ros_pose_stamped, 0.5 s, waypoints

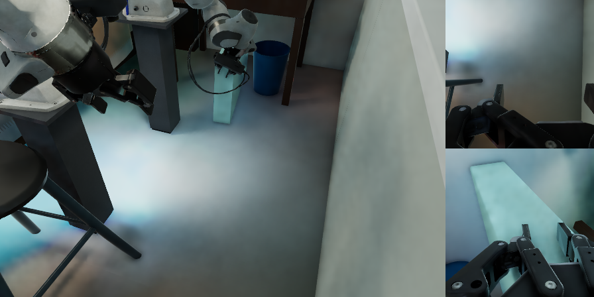R -315 -411 298, 38 -28 -88, 92 9 37, 34. L -423 443 685, -8 -48 -87, -99 -8 14, 87. Camera -727 825 1011, 23 -70 -67, -95 -32 1
right_pose: {position: {x: -0.3148, y: -0.4114, z: 0.2983}, orientation: {x: 0.674, y: 0.696, z: 0.033, w: 0.243}}
right_gripper: {position: 0.0343}
left_pose: {position: {x: -0.4234, y: 0.4432, z: 0.6855}, orientation: {x: 0.723, y: -0.642, z: 0.136, w: 0.215}}
left_gripper: {position: 0.0873}

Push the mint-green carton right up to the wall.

right_pose: {position: {x: -0.3078, y: -0.4477, z: 0.3001}, orientation: {x: 0.680, y: 0.690, z: 0.028, w: 0.247}}
right_gripper: {position: 0.0346}
left_pose: {position: {x: -0.4236, y: 0.4431, z: 0.6856}, orientation: {x: 0.723, y: -0.642, z: 0.136, w: 0.215}}
left_gripper: {position: 0.0876}
